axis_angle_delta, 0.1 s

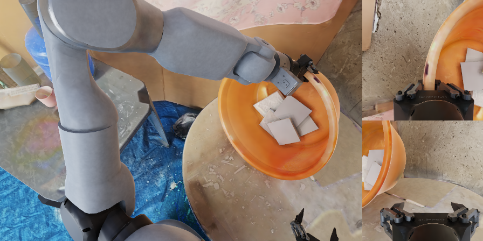R 427 -221 138, 96 14 -24, 14 -99 -2, 102. L 655 67 422, 76 -41 -50, -51 10 -85, 19. Camera 59 57 960, 35 32 -88, 68 -74 0

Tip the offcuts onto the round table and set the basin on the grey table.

left position: 0.7 -0.4 2.0; rotation: -0.38 -0.92 0.03 2.5; gripper: 0.0
